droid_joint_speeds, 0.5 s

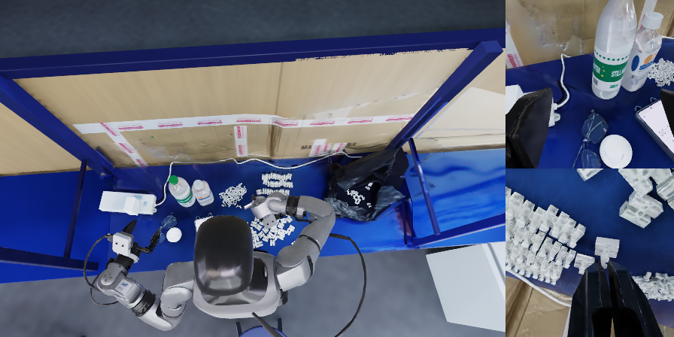R joints -63 -46 73 -15 -66 -34 65, 266 -80 36, 43 1 -90, -39 90 -18, 4. L joints 17 20 75 -39 -21 46 -80, 163 281 181, 89 -36 -29, -37 -93 4, 80. Camera -34 -40 1026, 40 -2 -91, -7 -100 0

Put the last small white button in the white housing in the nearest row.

[0.01, 0.02, 0.02, 0.03, -0.04, 0.01, -0.02, 1.00, 0.00, 0.00, 0.00, 0.00, 0.00, 0.00, 0.00, 0.00]
